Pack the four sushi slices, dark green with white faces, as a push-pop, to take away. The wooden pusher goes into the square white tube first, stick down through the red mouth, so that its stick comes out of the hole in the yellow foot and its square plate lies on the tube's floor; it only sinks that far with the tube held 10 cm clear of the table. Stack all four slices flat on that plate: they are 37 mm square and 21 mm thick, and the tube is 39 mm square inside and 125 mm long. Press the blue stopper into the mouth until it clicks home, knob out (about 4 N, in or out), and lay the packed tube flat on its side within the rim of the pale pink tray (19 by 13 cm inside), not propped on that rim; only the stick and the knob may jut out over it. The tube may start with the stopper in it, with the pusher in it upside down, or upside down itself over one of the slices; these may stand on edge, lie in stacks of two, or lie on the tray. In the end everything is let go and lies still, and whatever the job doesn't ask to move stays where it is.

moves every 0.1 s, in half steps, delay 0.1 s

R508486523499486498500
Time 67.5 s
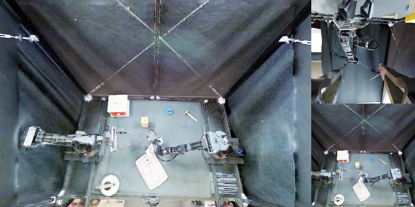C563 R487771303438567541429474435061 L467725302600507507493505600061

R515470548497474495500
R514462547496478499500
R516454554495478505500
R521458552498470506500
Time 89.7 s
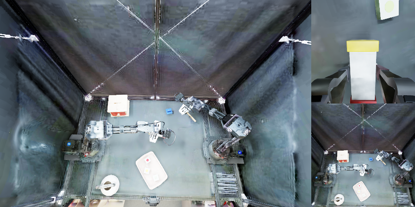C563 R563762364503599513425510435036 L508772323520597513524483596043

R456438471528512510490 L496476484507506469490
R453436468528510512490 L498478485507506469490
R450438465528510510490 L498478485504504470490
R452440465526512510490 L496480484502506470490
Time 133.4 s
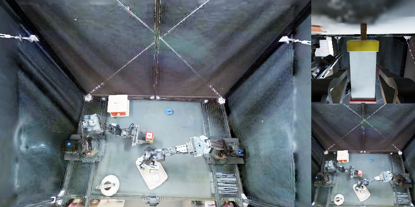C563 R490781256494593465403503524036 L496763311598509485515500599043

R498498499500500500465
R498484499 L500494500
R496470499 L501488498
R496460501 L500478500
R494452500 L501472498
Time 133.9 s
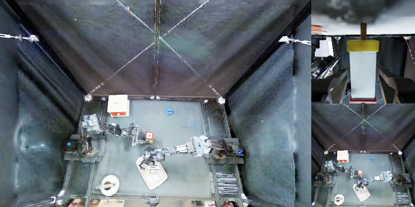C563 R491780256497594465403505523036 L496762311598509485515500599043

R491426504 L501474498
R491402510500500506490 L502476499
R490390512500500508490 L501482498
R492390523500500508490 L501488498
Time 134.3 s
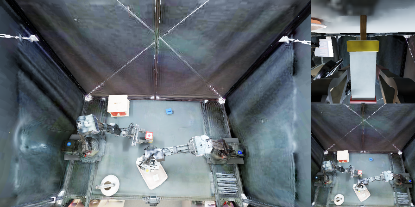C563 R491772256498594465403507522036 L496759311598510485515500599043

R493394533500500506490 L501490498
R492394541500500506490 L502492499
R494400550500500506490 L501494498
R496404557500500506490 L502492501
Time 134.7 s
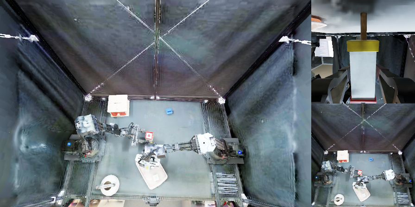C563 R491758261499594465402507521036 L495758311598510485515500599043

R498406560500500506490 L502492499
R498410564500500508490 L501496498
R499416568500500508490
R501418571500498508490
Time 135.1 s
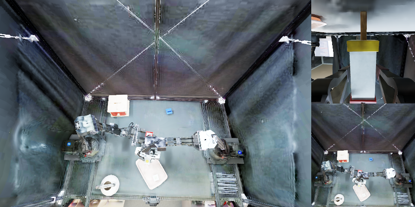C563 R491747271499594465402507520036 L496758311598509485515500599043

R502422575500498506490
R503430578500498506490
R503434578500500506490
R504446580
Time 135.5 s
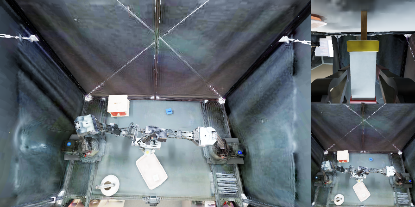C563 R492737283499594465402506519036 L496758311598509485515500599043

R504458582501498504490
R503470578
R501480556
R501494546
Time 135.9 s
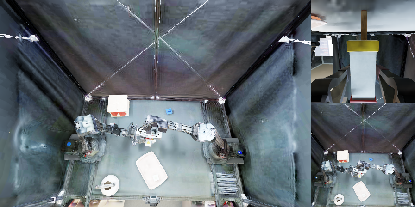C563 R493731296498594465402505518036 L496758311598509485515500599043

R500506537499498502490
R499508533
R501508534
R500504529
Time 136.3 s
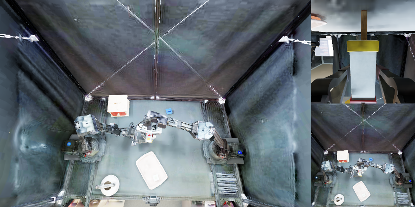C563 R493732302499593464401505517036 L496758311598509485515500599043

R502506523
R503508519
R501508519
R502510521500500500490
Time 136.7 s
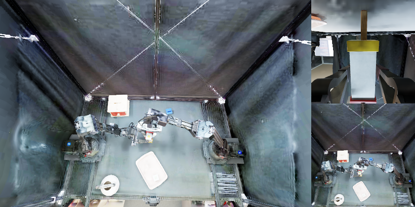C563 R493733305498593464401504516036 L496758311598509485515500599043

R502508521
R501506513
R502502509
R501500504
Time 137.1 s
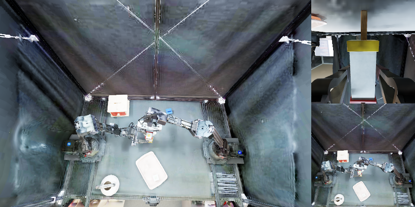C563 R493734307498593464401504516036 L496758311598509485515500599043

R501500504
R501500504
R500500506
R501500504
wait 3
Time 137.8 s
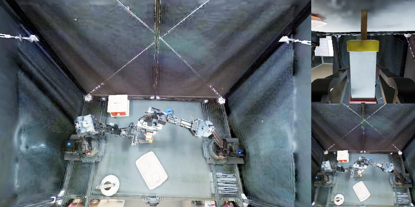C563 R493734308498593464401504516036 L496758311598509485515500599043

hold
R501508504
R500512506
R500514508
R500516508499498502490
R500516506
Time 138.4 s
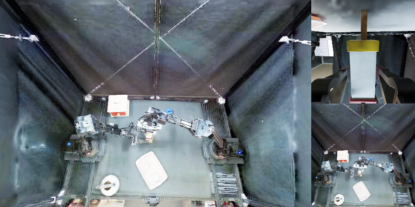C563 R493737309498593464401504516036 L496758311598509485515500599043

R500514506
R499508504
hold
hold
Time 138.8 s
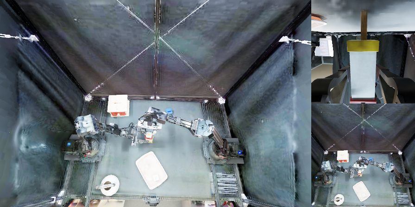C563 R493739310498593464401503515036 L495758311598509485515500599043

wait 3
R500498500500500500519
R499496502500500500519
R500482500500500500516
R500468500
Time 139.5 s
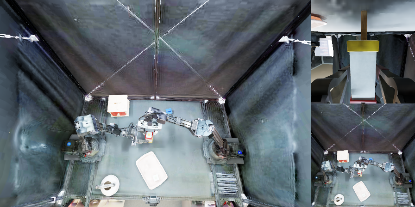C563 R493739310498593464401504515052 L495758311598509485515500599043

R503448476500494500500
R506438450499486502500
R509460426501482502500
R509488409499482502500
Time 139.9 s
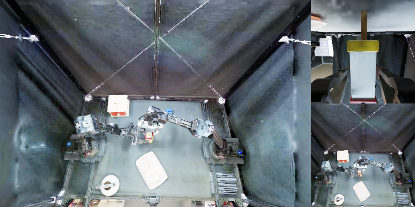C563 R495732306500593464401505511053 L495758311598509485515500599043

R512498406501484504500
R514508413501486504500
R517514418501486504500
R516520421501486504500
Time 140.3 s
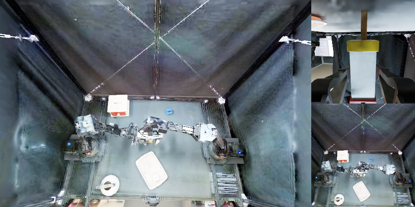C563 R497735291504593464400505502053 L495758311598509485515500599043

R511508447501492504500
R511510447501492504500
R513518441501490502500
R514528429499488502500
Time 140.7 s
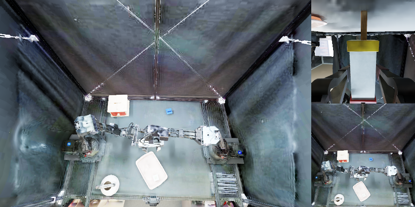C563 R498740282506593464400505496053 L495758311598509485515500599043

R510512443499490504500
R511516445499492504500
R512522443501492504500
R511530432501490504500
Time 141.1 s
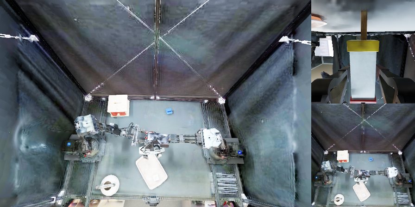C563 R500746272508593465401505491053 L495758311598509485515500599043

R510518444499490504500
R510524449499490502500
R510534449499490502500
R511546439499490502500
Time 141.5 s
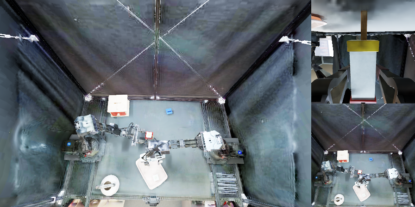C563 R502752264508593465401504486053 L495758311598509485515500599043

R510536451500492500500
R511544453501492498500
R509556453501492498500
R510562449500490500500
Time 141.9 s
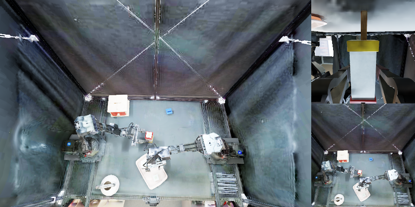C563 R503758256509594466402503482053 L495758311598509485515500599043

R511548455498490499500
R510544465499492498500
R506542479
R505538481500494500500
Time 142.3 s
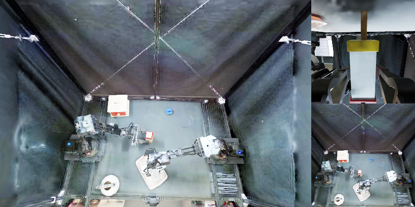C563 R504767250511593466403503477053 L495758311598509485515500599043

R505536481501494498500
R505530483
R504526485
R506520487500496500500
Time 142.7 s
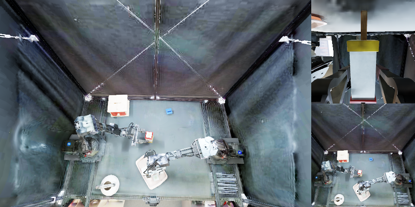C563 R504772248512594467403503475053 L495758311598509485515500599043

R506522485
R506522485
R506520485501496498500
R505514489
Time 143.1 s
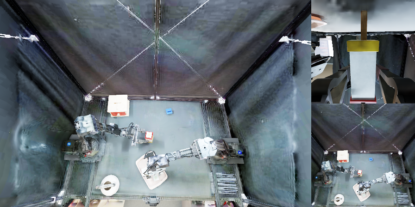C563 R505775247512594467403503474053 L495758311598509485515500599043

R507510491
R503504490
R505504491
R502504492
R503502490
R505504491
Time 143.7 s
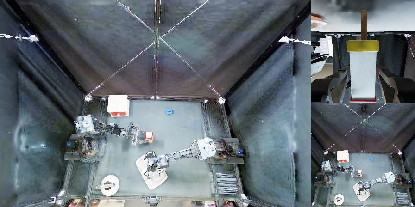C563 R505776247513594467404504473053 L495758311598509485515500599043

R502500494
hold
hold
hold
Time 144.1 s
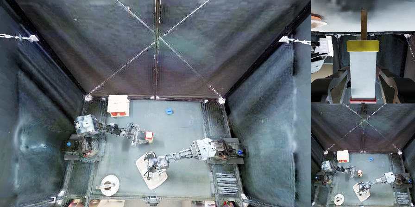C563 R505776246513594467404504473053 L495758311598509485515500599043

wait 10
R500506500498498501495
R501512498498498501495
R502516501
R504522501
R508524502
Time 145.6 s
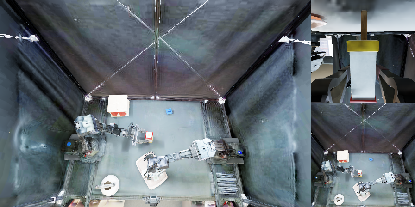C563 R505777245512593466404502472049 L495758311598509485515500599043

R510522503
R510516503
R510512503
R508508502
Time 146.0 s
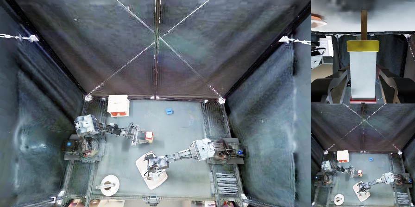C563 R505779245512593466404502472049 L495758311598509485515500599043

R508508502
R508508502
R506506500
R502504501
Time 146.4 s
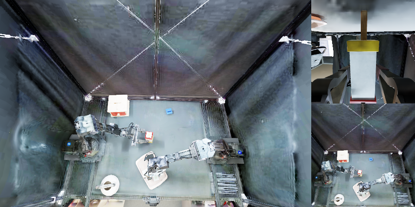C563 R505780245512593466404503472049 L495758311598509485515500599043

R500502500
hold
hold
hold
R501500498500498500460
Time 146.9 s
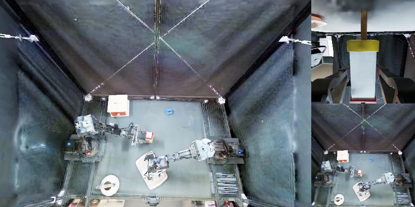C563 R506780245513593466404503472049 L495758311598509485515500599043

R502502501500500500460
R502500501500500500465
R500498500500500500465
R500498500500500500465
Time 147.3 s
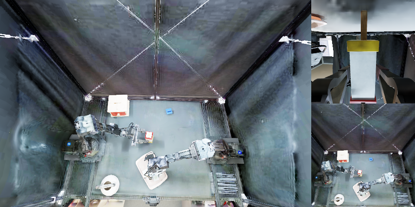C563 R506781245513593466404503472036 L495758311598509485515500599043

R500484500 L500494500
R498470499 L500488500
R496458499 L500480500
R492448500 L501474498
R485424508500504506490 L500478500
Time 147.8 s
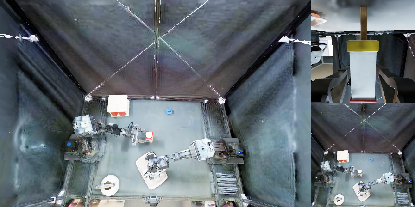C563 R507779245516593467405506471036 L496756311598509485515500599043

R483404516498510506490 L500482500
R481396522498512508490 L500486500
R481400536498512508490 L500490500
R478404548500512508490 L500494500
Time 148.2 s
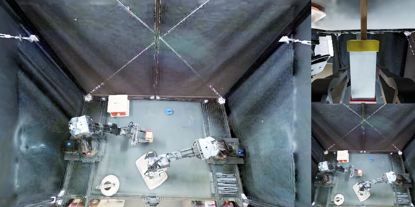C563 R507768247515593466404506474036 L496753311598509485515500599043

R478404554500514506490 L500494500
R477408560500514506490
R481410561500514506490
R478412562500514508490
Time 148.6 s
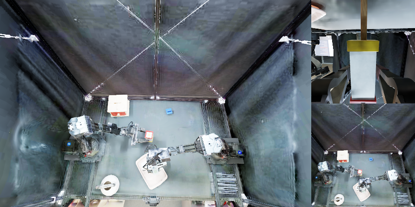C563 R505756255513593465402506481036 L496753310598509485515500599043

R480416565500514506490
R481418567500512506490
R480418569500514506490
R482422572500514506490
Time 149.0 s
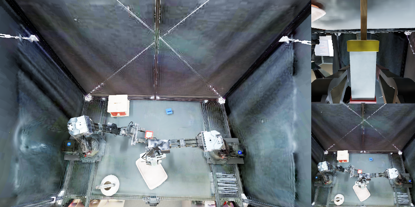C563 R502746266510593465401506487036 L496752311598509485515500599043

R481422576500514506490
R483426576500514506490
R488446551500510506490
R487456552501512504490
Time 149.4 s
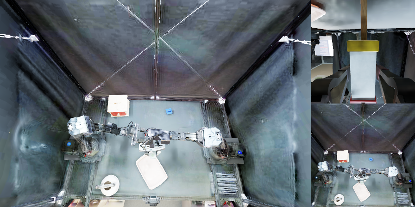C563 R500735278507593464400505494036 L496752310598509485515500599043

R485454560501512504490
R483450574499514502490
R481460588499518502490
R482468584499518502490
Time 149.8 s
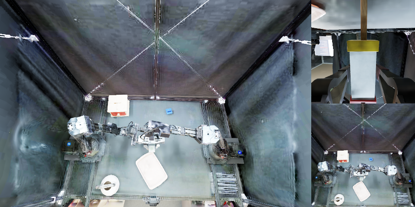C563 R498728287504593464400504500036 L496752310598509485515500599043

R484472577501516502490
R486480558501512502490
R489494545499510502490
R491506539499510502490
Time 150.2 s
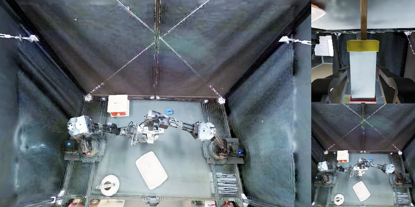C563 R496725299501593464400504507036 L496752310598509485515500599043

R492510535499508502490
R491512531502508501490
R494512527500506500490
R493508523499506502490
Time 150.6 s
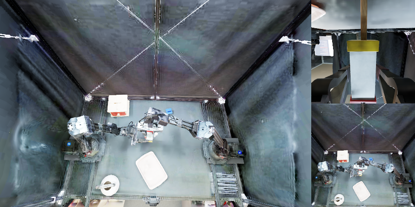C563 R495727303500593464401504511036 L496752310598509485515500599043

R493508523501506502490
R497510524
R498512520500504500490
R498506520
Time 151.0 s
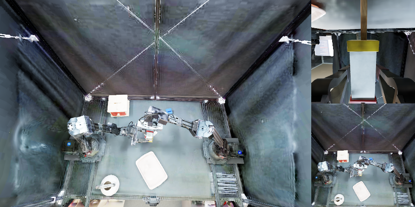C563 R494728306498593464401503513036 L496752310598509485515500599043

R498506514
R499502510
R500502508
R500502506
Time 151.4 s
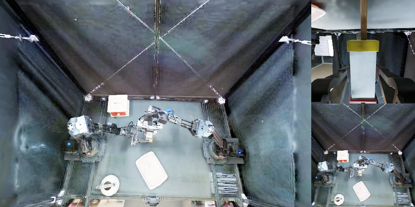C563 R494729307498593464401503514036 L496752310598509485515500599043

R500498508
R500502508
R500500506
hold
hold
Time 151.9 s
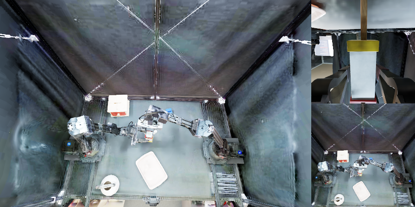C563 R494729308497593464401503515036 L496752310598509485515500599043

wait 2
R499506504
R497512503
R498516506
R498516506
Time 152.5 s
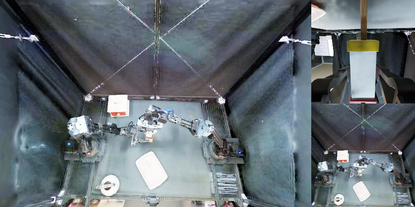C563 R494730308497593464401502515036 L496752310598509485515500599043

R497516510
R498516506
R501512502
R501508502
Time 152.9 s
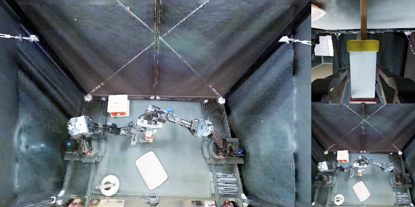C563 R493733310497593464401503515036 L496752311598509485515500599043

hold
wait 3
R500500500501500498514
R499496498501500498509
R499478498500500500507
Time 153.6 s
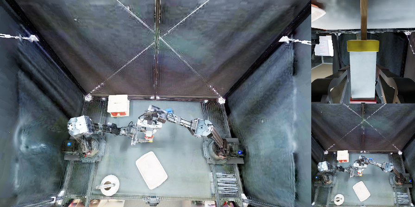C563 R493734310498593464401504515041 L496752311598509485515500599043

R498462499
R506456514502516501500
R516454525502532499500
R530468548504540499500
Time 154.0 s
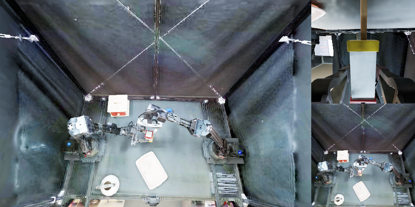C563 R494730311498593464402506519045 L496752311598509485515500599043

R543478562504542501500
R534486549504530501500
R534498547504528501500
R538506548504528501500
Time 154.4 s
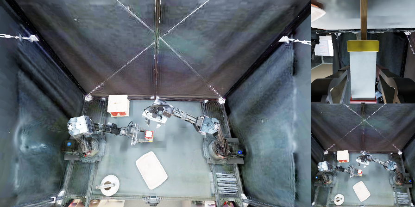C563 R500730321492594467409507540045 L496752311598509485515500599043

R538504548504528501500
R542510558504530501500
R543516560504530501500
R543518560504530501500
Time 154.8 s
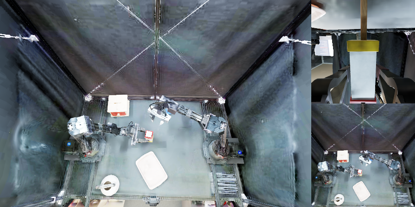C563 R506734330488595470417507555045 L496752310598509485515500599043

R541522560504530499500
R543524560504530499500
R544526558504530499500
R529514537504522501500
